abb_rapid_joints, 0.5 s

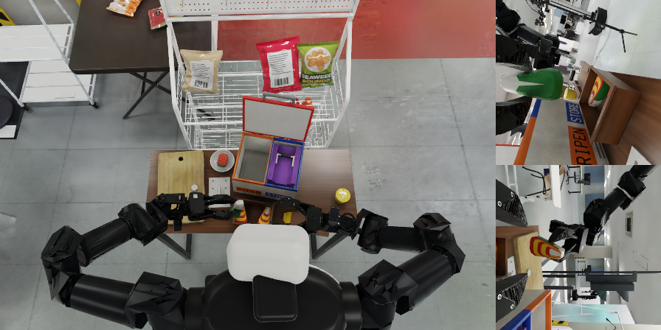R joints -59 -60 120 -97 -47 -52 12, 304 -37 180, 21 98 0, 98 -21 0, 66. L joints -65 74 -103 -112 -114 11 38, 327 87 182, 5 -95 -32, 96 13 -24, 37. Camera 9 43 1347, 38 0 -93, -3 -100 -1
T_ROB_R: MoveAbsJ [-59.1,-59.6,120.4,-97.1,-47.0,-52.0,12.1], vmax, fine, tool0;
T_ROB_R: g_MoveTo 65.5;
T_ROB_L: MoveAbsJ [-65.4,73.7,-102.7,-111.5,-114.3,10.6,37.6], vmax, fine, tool0;
T_ROB_L: g_MoveTo 36.6;

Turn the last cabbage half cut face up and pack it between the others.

T_ROB_R: MoveAbsJ [-59.0,-59.5,120.3,-97.0,-47.1,-52.0,12.2], vmax, fine, tool0;
T_ROB_R: g_MoveTo 66.3;
T_ROB_L: MoveAbsJ [-56.4,63.6,-97.0,-99.0,-116.3,26.3,49.2], vmax, fine, tool0;
T_ROB_L: g_MoveTo 32.4;
